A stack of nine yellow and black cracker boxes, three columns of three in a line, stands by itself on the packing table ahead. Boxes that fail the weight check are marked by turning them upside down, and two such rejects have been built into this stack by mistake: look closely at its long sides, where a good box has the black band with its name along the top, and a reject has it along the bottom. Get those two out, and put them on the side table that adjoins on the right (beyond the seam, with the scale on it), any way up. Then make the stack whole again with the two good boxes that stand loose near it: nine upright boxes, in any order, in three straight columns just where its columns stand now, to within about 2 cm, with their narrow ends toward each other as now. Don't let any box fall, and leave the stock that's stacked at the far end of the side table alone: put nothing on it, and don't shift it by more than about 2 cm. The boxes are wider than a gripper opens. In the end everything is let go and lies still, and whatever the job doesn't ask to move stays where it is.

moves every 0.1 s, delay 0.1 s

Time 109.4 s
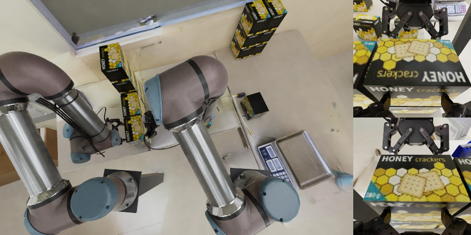C573 R439746308438577486479500598088 L416746303562577513520500402088

R495502499 L505503501
R495501498 L505503501
R495501498 L505503500
R495501498 L505502500
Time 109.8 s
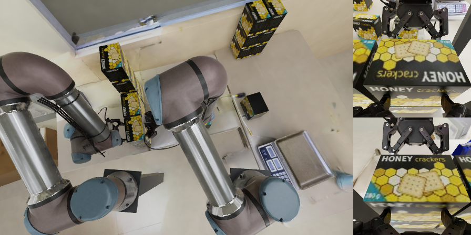C573 R439747308438577486479500598088 L416747303562577513520500402088

R495500499 L505501501
R495499499 L505500501
R495499498 L505499501
R495498498 L505499500
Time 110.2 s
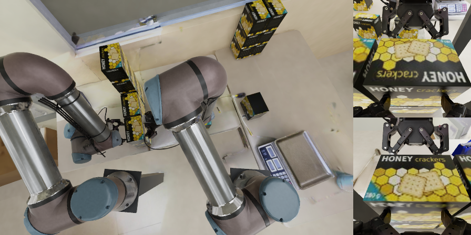C573 R439747308438577486479500598088 L416747303562577513520500402088

R495499499 L506499501
R495499499 L506499501
R495499498 L505499500
R495498498 L505499500
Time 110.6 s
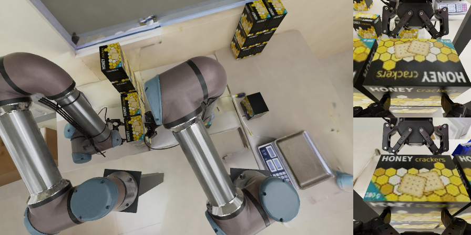C573 R438747308438577486479500598088 L416747304562577513521500402088

R495498498 L505499500
R495499499 L505499501
R495499499 L505499501
R495498498 L505499500
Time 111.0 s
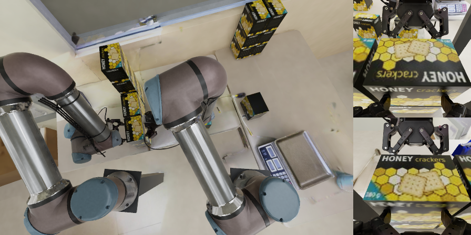C573 R438747308438577486479500598088 L416747304562577513521500402088

R495498498 L505498500
R495498498 L505498500
R495499499 L505498501
R495499499 L505498501
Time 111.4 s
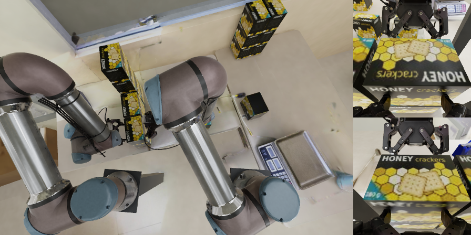C573 R439747308438577486479500598088 L416747303562577513520500402088

R495498498 L505499500
R495498497 L505499500
R495498497 L505499500
R495498499 L505499501
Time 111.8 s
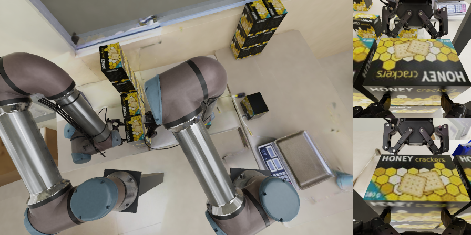C573 R439747308438577486479500598088 L416747303563577513520500402088

R495498499 L505498501
R495498498 L505498500
R495498498 L505498500
R495498498 L505498500
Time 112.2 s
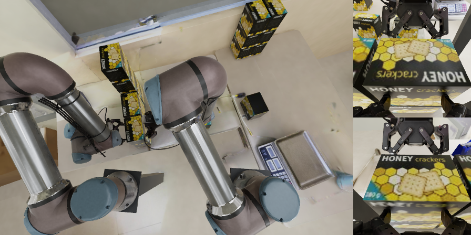C573 R439747308438577486479500598088 L416747303562577513520500402088

R494499499 L505499501
R494499499 L505499501
R495498498 L505499500
R495498497 L505499500
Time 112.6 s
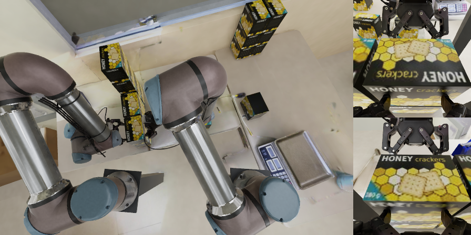C573 R439747308438577487479500598088 L416747304562577513521500402088

R495498498 L505499500
R494498499 L505499501
R494499499 L505499501
R495498498 L505498500
